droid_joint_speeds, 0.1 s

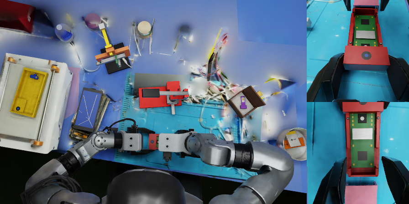R joints -54 -53 62 -45 38 72 20, 151 -68 40, 0 33 -94, 100 -3 -1, 41. L joints -22 52 -55 -1 -19 -12 -36, 151 9 12, 1 -90 -44, -100 0 -2, 50. Camera 159 8 873, 14 0 -99, 4 -100 1

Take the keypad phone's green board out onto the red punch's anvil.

[-0.03, 0.02, 0.11, 0.09, -0.09, -0.10, 0.06, 0.50, 0.00, 0.00, 0.00, 0.00, 0.00, 0.00, 0.00, 0.58]
